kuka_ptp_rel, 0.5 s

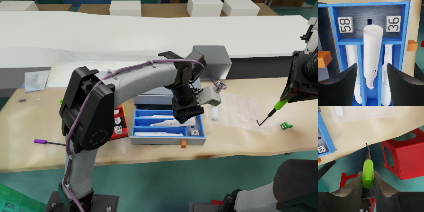R joints -24 85 111 -87 -6 -10, 256 -333 313, 47 -10 -87, -22 -98 0, 17. L joints -42 116 103 -59 16 43, 309 -81 121, 3 -41 -91, -100 -5 -2, 47. Camera -69 -6 628, 64 3 -77, 7 -100 2

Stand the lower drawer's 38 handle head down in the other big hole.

R: GRIP(0.0)
L: PTP_REL {A1 -1.34, A2 5.04, A3 6.35, A4 -3.58, A5 -0.96, A6 -1.39}
L: GRIP(47.9)
